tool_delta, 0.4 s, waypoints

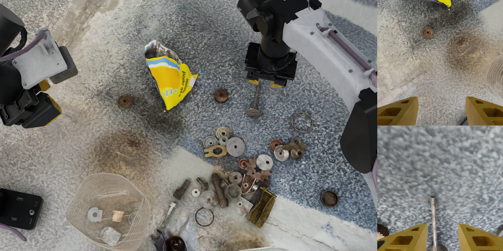R 169 793 396, 4 100 -2, 97 -5 -25, 26. L -233 608 272, 35 91 20, 48 0 -88, 42. Camera 842, 0 94 34, 100 0 0

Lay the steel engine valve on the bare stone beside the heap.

R503495440505515501501 L500500500500500500501
